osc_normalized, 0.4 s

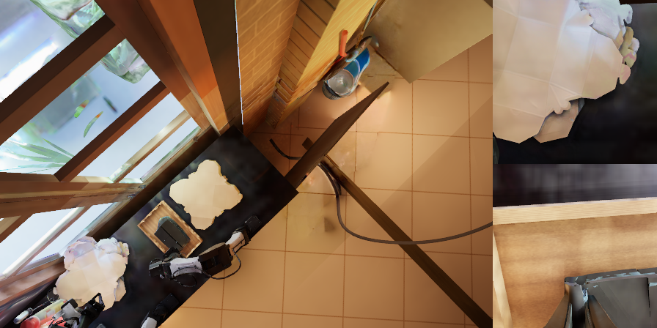R 172 33 52, 11 14 -98, 99 2 11, 9. L 273 353 293, 44 -2 -90, -2 -100 2, 98. Camera 188 -496 1382, 6 -6 -100, -68 -73 0

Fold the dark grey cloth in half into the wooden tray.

[0.001, 0.000, 0.004, 0.002, 0.006, 0.007, 0.56, 0.000, 0.000, 0.000, 0.000, 0.000, 0.000, -1.00]
